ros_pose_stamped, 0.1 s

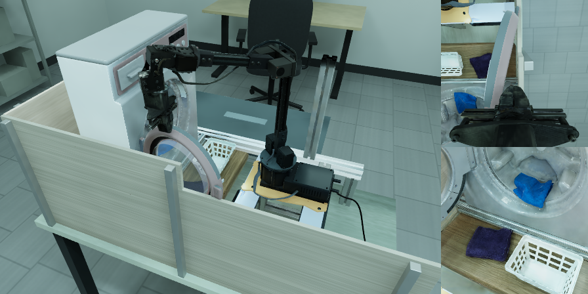R 206 219 358, -2 -1 -100, 2 100 -1, 0. Camera -129 718 752, 31 -74 -60, -92 -39 0
pose: {position: {x: 0.2065, y: 0.2186, z: 0.3583}, orientation: {x: -0.012, y: -1.000, z: 0.007, w: 0.009}}
gripper: {position: 0.0000}

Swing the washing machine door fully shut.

pose: {position: {x: 0.2061, y: 0.2210, z: 0.3460}, orientation: {x: -0.008, y: -1.000, z: 0.008, w: 0.007}}
